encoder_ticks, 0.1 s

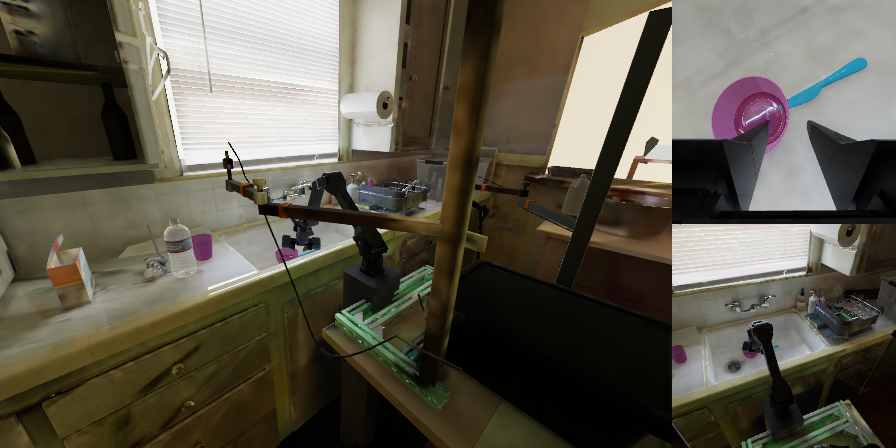R joints 0 138 71 11 8 28, 503 -26 66, 56 -15 -81, -47 -87 -17, 43. Camera -508 616 643, 70 -62 -35, -66 -75 1
2046,3617,2859,2177,2142,2371,43

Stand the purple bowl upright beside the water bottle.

2042,3648,2886,2182,2140,2367,39
